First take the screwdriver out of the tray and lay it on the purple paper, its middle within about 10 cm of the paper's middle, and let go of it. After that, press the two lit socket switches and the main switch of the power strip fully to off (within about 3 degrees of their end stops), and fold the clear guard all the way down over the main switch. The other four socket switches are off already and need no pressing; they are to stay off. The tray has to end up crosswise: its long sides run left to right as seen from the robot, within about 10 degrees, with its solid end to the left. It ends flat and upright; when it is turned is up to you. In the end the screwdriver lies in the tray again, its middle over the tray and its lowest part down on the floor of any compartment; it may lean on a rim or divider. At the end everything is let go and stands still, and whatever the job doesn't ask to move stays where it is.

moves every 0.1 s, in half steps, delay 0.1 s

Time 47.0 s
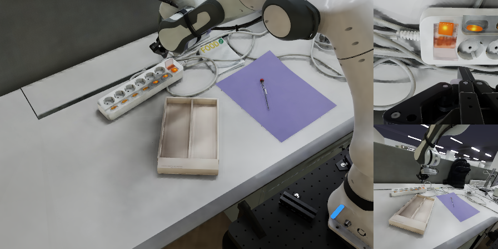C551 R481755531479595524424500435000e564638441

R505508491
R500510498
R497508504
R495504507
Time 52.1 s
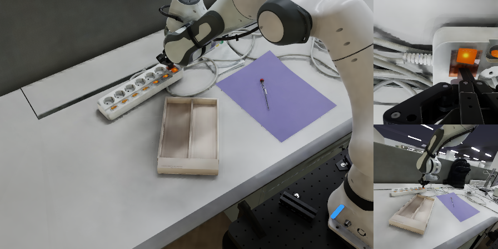C551 R486769534480595524424500435000e563645445

R503502492
R499502496
R496504499
R496504499
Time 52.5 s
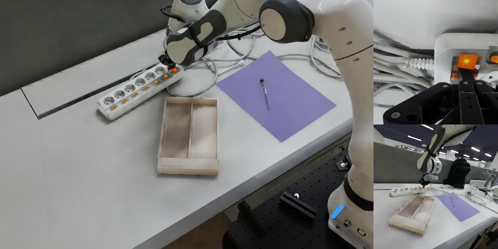C551 R487769532480595523424500435000e564643445

R496504499
R496504499
R496504499
R496504499
R496504499
R496504499
R496504499
R496488499
R496472499
R496458499
R498444502
R501434504
R505430505
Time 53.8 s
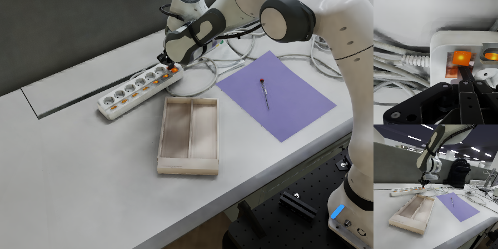C551 R486766532480595523424499435000e564642444

R513438476498508498500
R522446444494516497500
R529454419493524495500
R531456403493528495500
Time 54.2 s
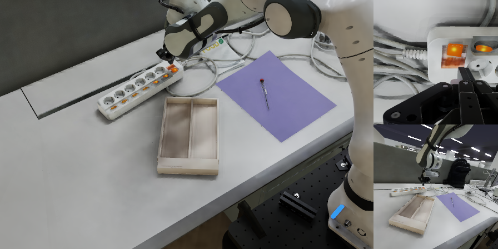C551 R486761529480596521422498437000e565637441

R536456400493530493500
R535458424495524495500
R538462427495528495540
R540466427493534495540
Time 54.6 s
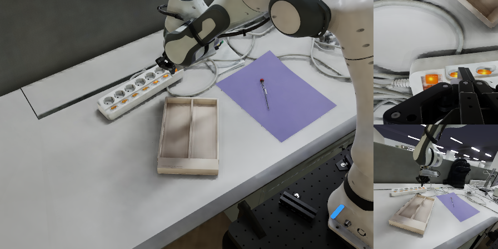C551 R488758514484597518416496446000e565630434

R538470431493534493540
R535472424491536493536
R534474418491538495524
R534474418491540495512
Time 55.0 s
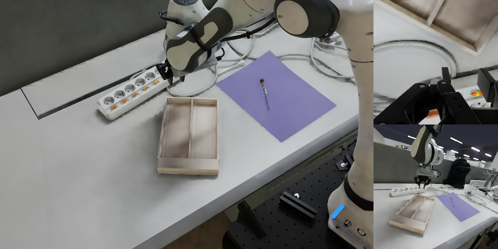C551 R492758502489599514409496459043e566624428

R536476416491540495500
R536476414491540495500
R536478412493540495500
R528476441497530495500
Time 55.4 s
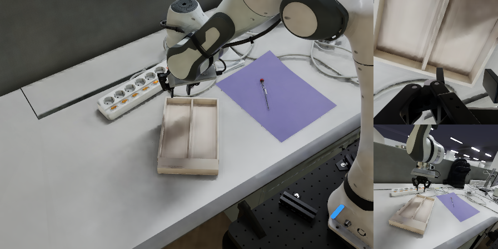C551 R495759488494600508403496476049e566620423

R527476439495534495500
R527478435493538495500
R524478445493536495500
R525482439496528497500
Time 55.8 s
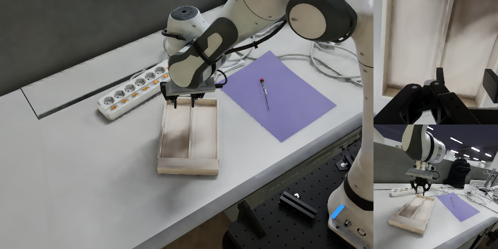C551 R499760477498600503400498490049e567617419

R524482441498522498500
R524484441500518498500
R519482448502516500500
R513480461504514503500
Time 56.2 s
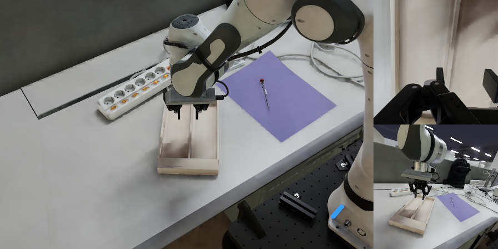C551 R502761466501600499400501499049e568615415

R510480471506512503500
R507480481506512503500
R504480484506510503500
R502480488504510503500
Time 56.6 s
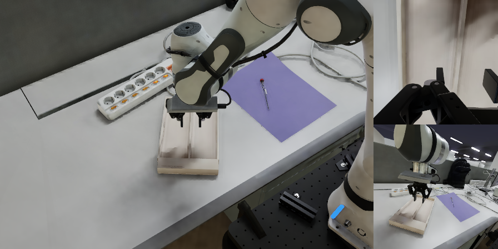C551 R504762460502600498400502502049e569614413

R501480490503510505500
R499480490505510505500
R499480490505510505500
R497478492505510505500
